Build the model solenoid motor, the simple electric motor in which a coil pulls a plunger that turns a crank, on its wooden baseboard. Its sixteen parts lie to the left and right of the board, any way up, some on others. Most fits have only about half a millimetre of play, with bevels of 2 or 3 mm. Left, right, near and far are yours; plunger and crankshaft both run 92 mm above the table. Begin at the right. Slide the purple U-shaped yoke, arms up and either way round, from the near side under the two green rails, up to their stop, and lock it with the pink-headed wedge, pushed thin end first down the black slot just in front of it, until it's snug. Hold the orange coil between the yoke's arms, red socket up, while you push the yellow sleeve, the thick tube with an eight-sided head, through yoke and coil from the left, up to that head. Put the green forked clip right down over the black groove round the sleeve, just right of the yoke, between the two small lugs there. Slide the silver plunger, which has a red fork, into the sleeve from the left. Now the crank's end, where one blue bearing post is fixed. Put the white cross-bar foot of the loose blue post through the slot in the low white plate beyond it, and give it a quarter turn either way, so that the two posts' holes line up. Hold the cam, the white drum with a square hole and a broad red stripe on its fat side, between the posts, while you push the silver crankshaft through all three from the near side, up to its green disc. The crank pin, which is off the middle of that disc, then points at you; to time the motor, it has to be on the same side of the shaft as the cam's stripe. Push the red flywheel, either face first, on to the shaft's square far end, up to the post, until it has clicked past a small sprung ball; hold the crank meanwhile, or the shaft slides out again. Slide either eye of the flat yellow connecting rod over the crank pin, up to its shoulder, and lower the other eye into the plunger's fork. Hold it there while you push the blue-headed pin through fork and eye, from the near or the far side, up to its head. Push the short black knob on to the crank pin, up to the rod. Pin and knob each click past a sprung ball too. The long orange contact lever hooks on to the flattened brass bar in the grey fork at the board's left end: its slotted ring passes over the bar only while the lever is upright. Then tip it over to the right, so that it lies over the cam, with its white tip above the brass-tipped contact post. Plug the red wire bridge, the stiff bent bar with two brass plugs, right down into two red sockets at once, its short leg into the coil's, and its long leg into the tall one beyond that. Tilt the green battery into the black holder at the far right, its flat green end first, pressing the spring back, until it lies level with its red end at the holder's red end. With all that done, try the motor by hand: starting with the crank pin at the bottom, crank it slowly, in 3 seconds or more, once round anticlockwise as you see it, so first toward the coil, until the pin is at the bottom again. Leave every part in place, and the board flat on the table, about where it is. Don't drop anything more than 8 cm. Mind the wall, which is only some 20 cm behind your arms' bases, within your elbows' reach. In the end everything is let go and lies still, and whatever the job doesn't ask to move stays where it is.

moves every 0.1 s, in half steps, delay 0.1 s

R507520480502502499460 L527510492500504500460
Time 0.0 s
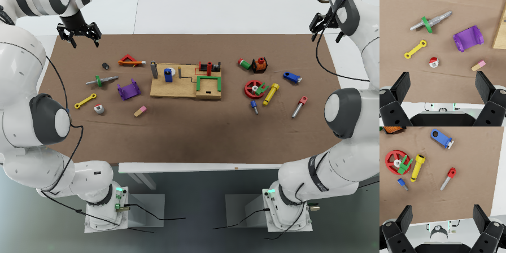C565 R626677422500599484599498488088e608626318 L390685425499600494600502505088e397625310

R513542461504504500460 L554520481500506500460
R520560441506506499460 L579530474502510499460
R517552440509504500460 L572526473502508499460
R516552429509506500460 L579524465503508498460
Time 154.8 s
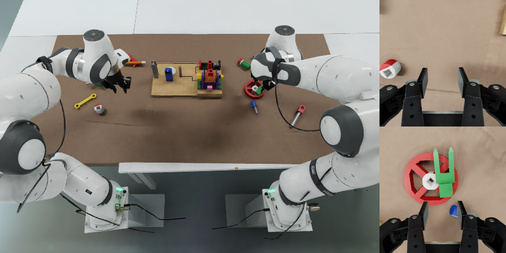C565 R579744416498600500566501425046e602624311 L413734404497600501600503500045e387624295

R519504501502492495500 L513470490501502493500
R518502504502492495500 L510478492
R518502504503492496500 L504490495
R518502504503492496500
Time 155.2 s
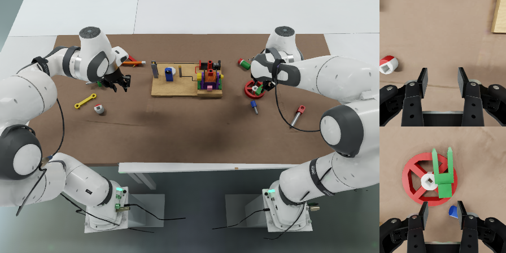C565 R579744415498600500566501425046e602624311 L415729403501600501600499501045e386624292

R514502501501494497500 L500506500
R511500499 L500510500
R504500500 L500510500
L500510500
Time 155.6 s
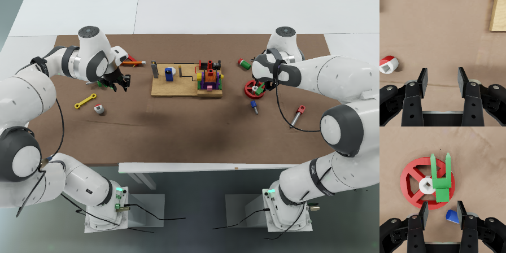C565 R581745416499600500568501427046e603624311 L415728403501600501600499500045e386624292

L498508501
L499506503
L500504504
L500504504
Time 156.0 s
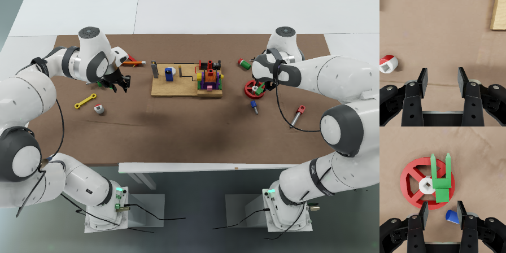C565 R581745416500600500569501427046e603624311 L415729402501600501600499500045e386624292

L500504504
L500504504
L500504504
L500502504
L500500504
hold
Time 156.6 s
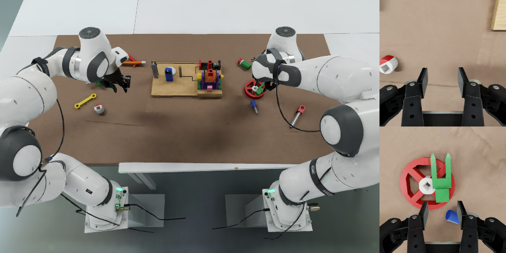C565 R581745416500600500569501427046e603624311 L415730402501600501600499500045e386624292

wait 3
R499516498500498500500
R499530498
R499540498
R501536502
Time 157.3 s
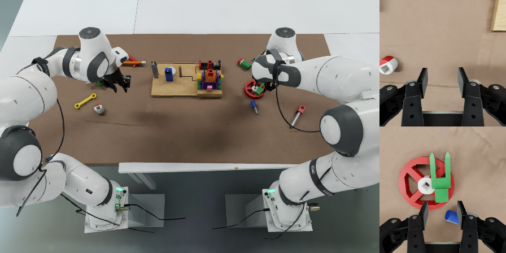C565 R581746415500600500569500427046e602624312 L415730403501600501600499500045e386624292

R500534504
R500530504
R501526506
R500526504
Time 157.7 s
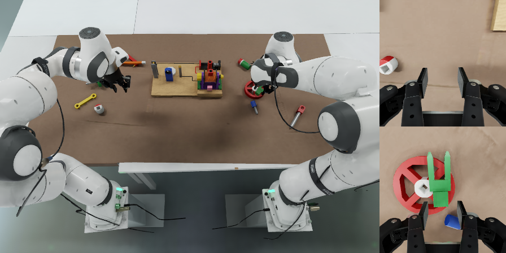C565 R581750415500600500569500427046e602625314 L415730403501600501600499500045e386624292

R500526504
R500526504
R500522504
R500516504
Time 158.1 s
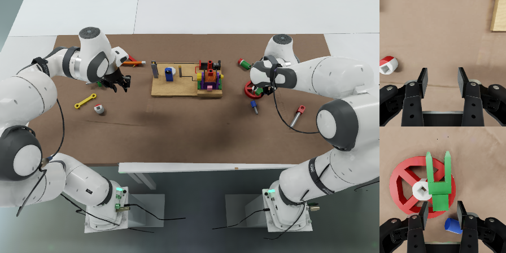C565 R581753415500600500569500427046e602625315 L415729403501600501600499500045e386624292

R500510504
R500508504
R500506504
R500506504
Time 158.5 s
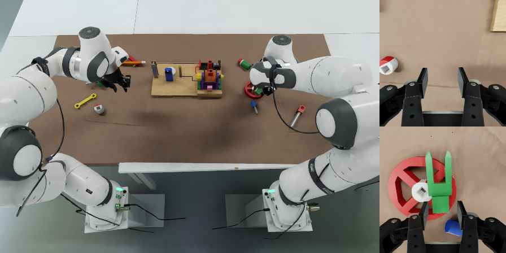C565 R581754415500600500569500428046e602625316 L415729403501600501600499500045e386624292

R500506504
R501504502
hold
hold
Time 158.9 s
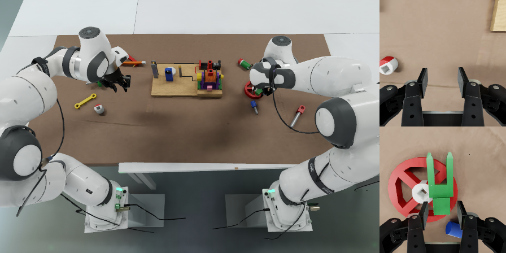C565 R581755415500600500569501428046e601626317 L415729403501600501600499500045e386624292

hold
hold
R500498500500498500460
R500498500500498500460
R500498500500498500460
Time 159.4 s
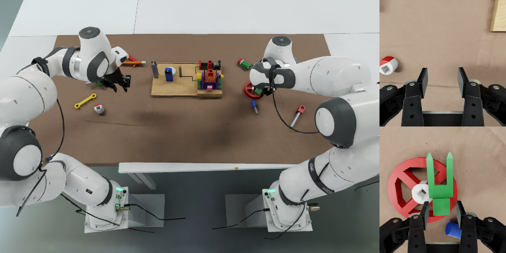C565 R581755416500600500570501428035e601626317 L415729403501600501600499500045e386624292

R500498500500500500473
R500498500500500500476
R500498500500500500476
R500498500500500500476
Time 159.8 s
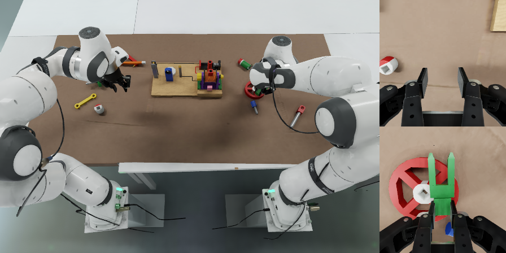C565 R581755416500600500570501429024e601626317 L415729403501600501600499500045e386624292

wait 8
R498472501499502503490
R494446501497502506490
R485426502491508521490
R472414499486514533490
R462414501483518544490
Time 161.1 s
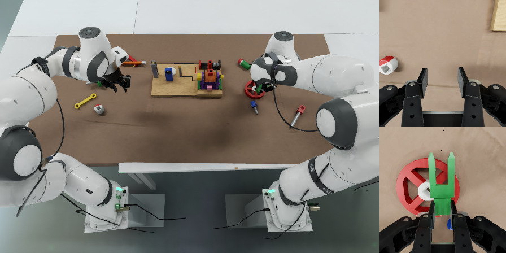C565 R580750417496600499569502427024e602625316 L415729403501600501600499500045e386624292

R454418503482520549490
R446422505481520552490
R440424508481520552490
R433424512481520552490
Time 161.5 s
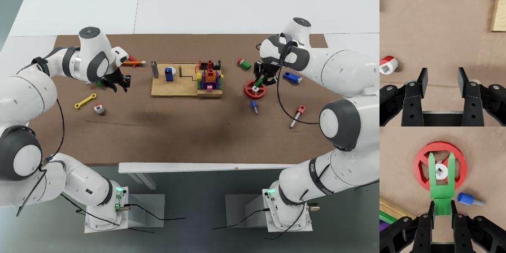C565 R575738417474596492560509420024e603625314 L415729403501600501600499500045e386624292

R428424515481520552490
R426426519479520553490
R423430522479518553490
R423434527479518553490
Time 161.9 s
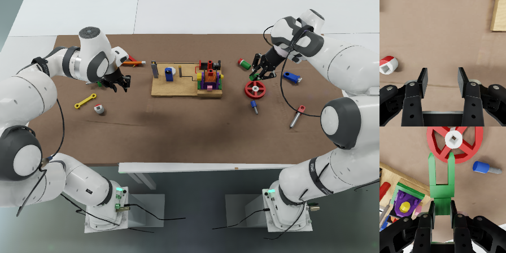C565 R566726418451586488548515414024e604625315 L415729403501600501600499500045e386624292

R423438529479518553490
R423440529479518553490
R423440529479518553490
R424442528479520553490
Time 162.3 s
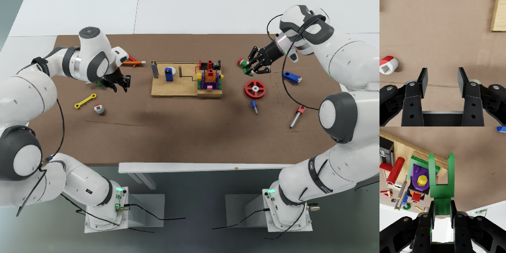C565 R556716421430570486536517408024e605626318 L415729403501600501600499500045e386624292

R426444527479520553490
R430448527478520551490
R432450526476520552490
R435458527476520552490
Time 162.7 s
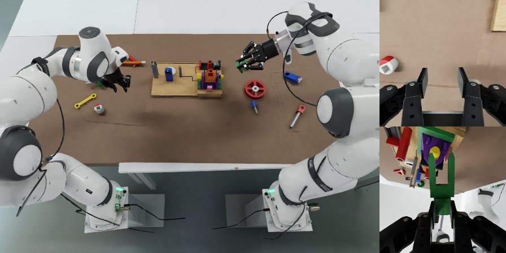C565 R546708423414550488523516404024e605627322 L415729403501600501600499500045e386624292

R438464525476522552490
R444474522476522552490
R448480518477522554490
R453492515479520553490
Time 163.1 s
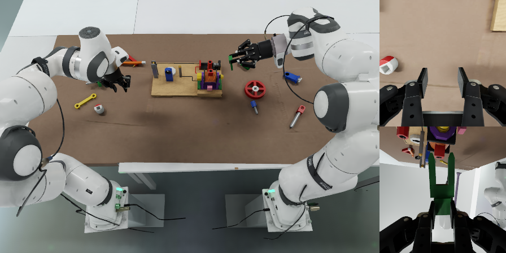C565 R538703427404527493510509401024e604629327 L415729403501600501600499500045e386624292

R459504513481520552490
R472520511486516540490
R483528510490510526490
R489526509495508516490
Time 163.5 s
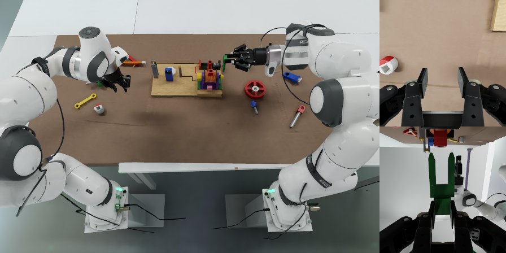C565 R533705427400507499501501400024e604631331 L415729403501600501600499500045e386624292

R491516509498506513490
R491508509500506512490
R493506508500504512490
R493508508499504510490
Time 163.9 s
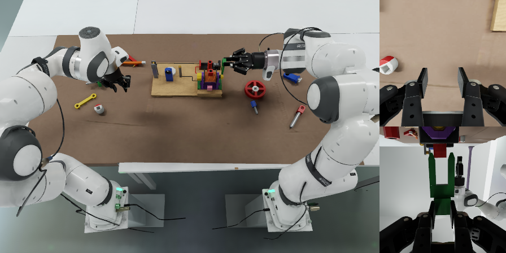C565 R533709428400504500500500400024e603632335 L415729403501600501600499500045e386624292

R493512508499504510490
R493510508500504509490
R493504508500504509490
R493498508500504509490
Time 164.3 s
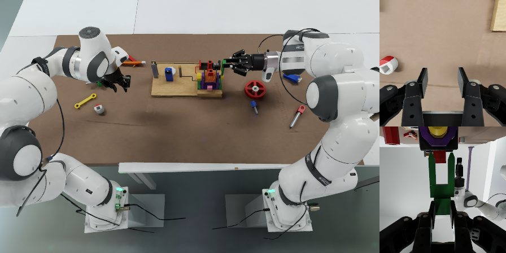C565 R533712428400504500500500400024e603633336 L415729403501600501600499500045e386624292

R491494509500504509490
R491492509500504509490
R491492509500504509490
R494494506499504507490
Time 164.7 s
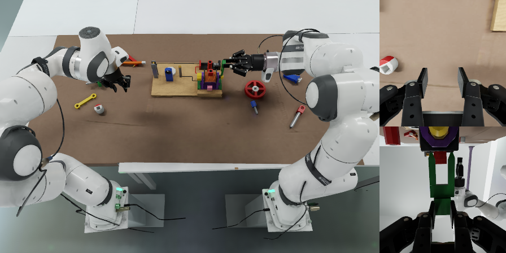C565 R532712428400503500500500400024e603633336 L415729403501600501600499500045e386624292

R496498505498504505490
hold
hold
hold
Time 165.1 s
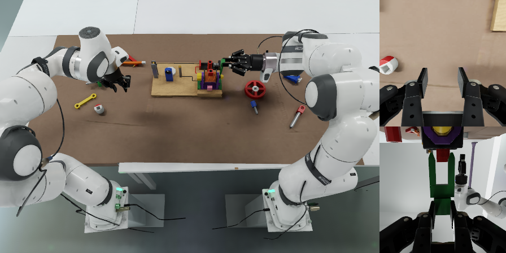C565 R532711429400500502498500400024e603634337 L415729403501600501600499500045e386624292

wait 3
R501506497
R503512498
R503518498
R502524499
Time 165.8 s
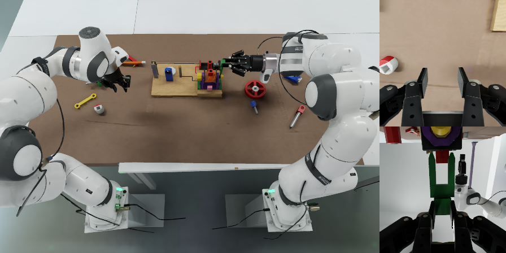C565 R532712429400500502498499400024e603634337 L415729403501600501600499500045e386624292

R498524501
R495524503
R489518504
R486514503
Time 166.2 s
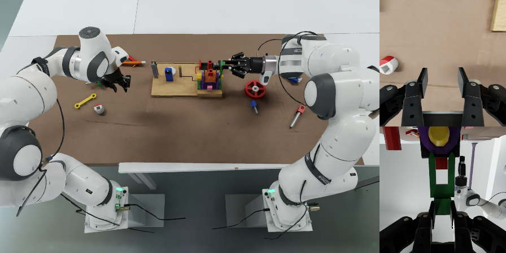C565 R532715428400500502498499400024e603635338 L415729403501600501600499500045e386624292

R487514505
R490518506
R490524506
R490528506
